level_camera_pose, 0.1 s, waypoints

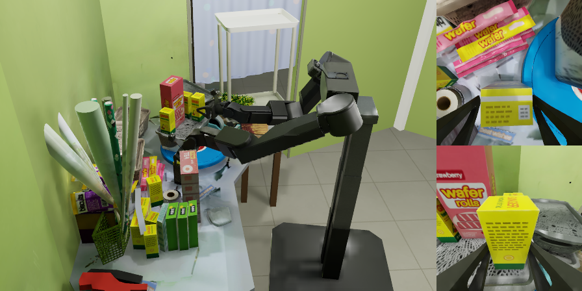R -83 1062 1885, -89 16 43, 43 0 90, 56. L -170 1181 1599, -42 89 18, 40 0 92, 83. Camera 1254, 0 56 83, 100 0 0
R479766721411516543543500590056 L458795650458589518540500592083

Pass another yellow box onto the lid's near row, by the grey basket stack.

R479766721411517543543500590048 L458796650458589518540501592084
